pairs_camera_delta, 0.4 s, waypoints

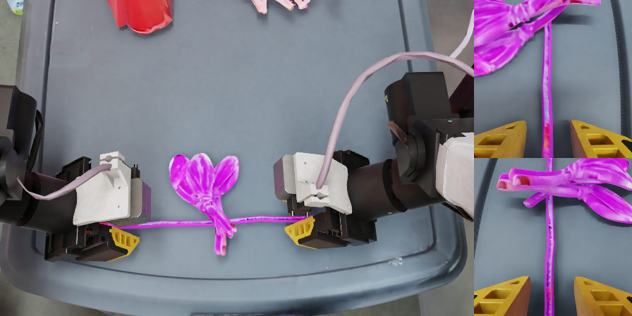R 67 64 731, -74 27 62, -4 -93 36, 31. L -125 76 730, 68 26 69, 5 92 -40, 31. Camera 718, 4 -39 -92

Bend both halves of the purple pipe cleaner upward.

R: position x=+0 y=+10 z=+12 rotation rx=-2.2 ry=+0.6 rz=-0.3 grip=-1 | L: position x=+0 y=+2 z=+3 rotation rx=-0.5 ry=-0.2 rz=+0.3 grip=+1
